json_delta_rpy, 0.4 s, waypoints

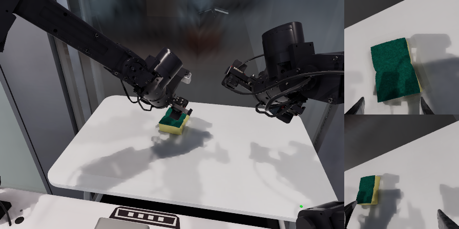R 291 -198 209, 80 16 -58, -13 -90 -42, 87. L 378 7 98, 66 -14 -74, -39 -90 -18, 56. Camera -233 -99 492, 82 13 -56, 16 -99 1

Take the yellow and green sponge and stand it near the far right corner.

{"right": {"position": {"x": 0.0, "y": 0.0, "z": 0.3}, "rotation": {"roll": 0.5, "pitch": 0.1, "yaw": 0.0}}, "left": {"position": {"x": -2.6, "y": 1.5, "z": -15.9}, "rotation": {"roll": -4.2, "pitch": 13.9, "yaw": 12.5}, "grip": 1.00}}
